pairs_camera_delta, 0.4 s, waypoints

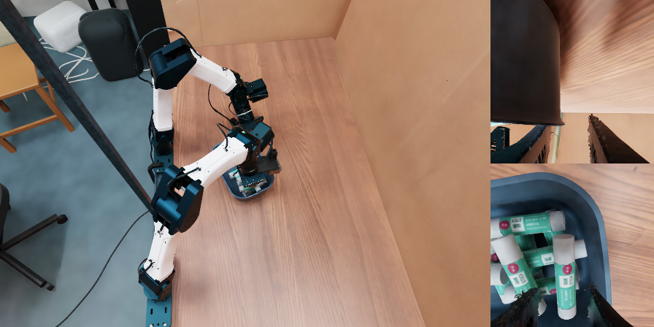R 21 54 1053, 11 47 88, 32 82 -48, 32. L 42 -72 1158, 36 90 25, 82 -43 37, 27. Camera 1034, -1 -50 -87

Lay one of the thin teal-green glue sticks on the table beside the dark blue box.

R: position x=+0 y=+2 z=+7 rotation rx=-0.3 ry=-0.1 rz=-0.9 grip=-1 | L: position x=-3 y=+13 z=+10 rotation rx=-1.7 ry=-0.9 rz=+1.0 grip=-11
